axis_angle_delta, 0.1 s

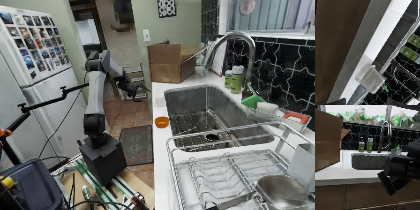R 404 87 314, 51 -66 -55, 69 -7 72, 74. Camera -195 -624 687, 62 65 -43, 67 -73 -13

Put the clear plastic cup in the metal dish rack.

position: 0.0 -0.3 -0.3; rotation: 0.51 -0.65 -0.56 33.6; gripper: 7.4
